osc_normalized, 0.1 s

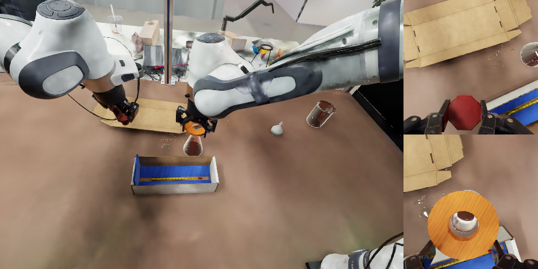R 473 -89 158, 1 0 -100, -33 -95 -1, 77. L 481 148 228, 23 -11 -97, -42 -91 0, 44. Camera 3 2 717, 63 -16 -76, -9 -99 13

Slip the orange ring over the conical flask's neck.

[0.000, 0.000, 0.000, 0.000, 0.000, 0.000, 0.13, 0.000, 0.000, 0.000, 0.000, 0.000, 0.000, 0.90]
